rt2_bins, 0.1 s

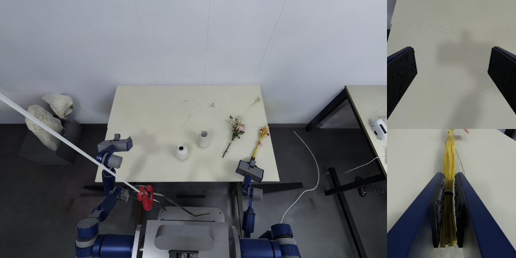R 488 -404 27, 78 -36 -51, -42 -91 1, 8. L 519 405 225, 63 6 -77, 9 -100 0, 66. Camera 67 -25 1235, 47 2 -88, 3 -100 0

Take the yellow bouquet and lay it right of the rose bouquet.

0 128 128 128 128 128 128 255 128 128 128 128 128 128 58
